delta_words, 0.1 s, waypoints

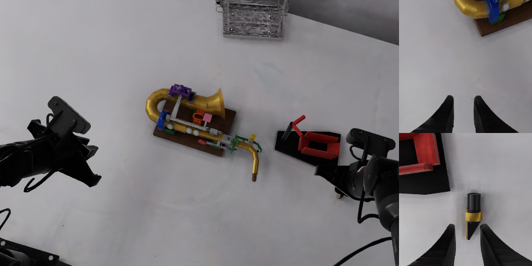R 305 845 198, 6 98 17, 94 0 -33, 20. L -215 764 251, 35 85 40, 75 0 -66, 18. Camera 899, 0 94 34, 100 0 0

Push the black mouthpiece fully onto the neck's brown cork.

R right 3 down 6 near 15 tipnear 3 cw 1 tipleft 1 L right 0 cw 1 close 1
